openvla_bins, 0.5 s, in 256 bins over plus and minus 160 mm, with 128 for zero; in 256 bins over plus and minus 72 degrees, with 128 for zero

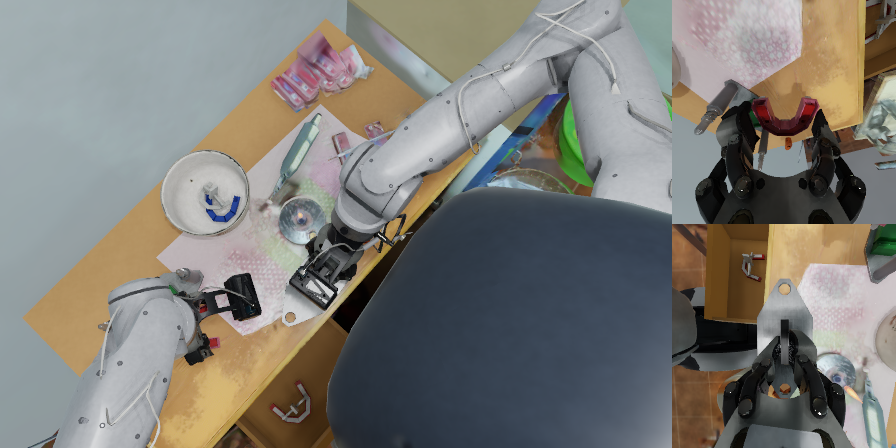R -31 96 904, -38 66 65, -80 -59 12, 11. L -228 176 881, 1 21 98, 34 92 -20, 75. Camera 1087, 0 -20 -98

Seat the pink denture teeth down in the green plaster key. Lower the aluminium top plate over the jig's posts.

128 128 128 128 128 128 0 92 106 107 129 133 152 72
